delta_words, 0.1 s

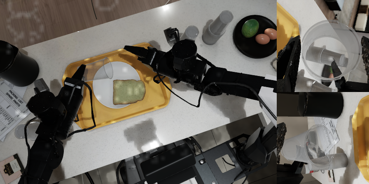R -11 599 217, -84 36 42, 39 92 -1, 91. L -163 589 158, 18 44 88, 27 -88 39, 55. Camera 865, 0 99 17, 100 0 0

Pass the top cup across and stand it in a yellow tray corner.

R left 11 down 1 near 3 tipnear 3 tipleft 3 close 1 L right 9 down 6 away 4 tipaway 1 tipright 5 close 1
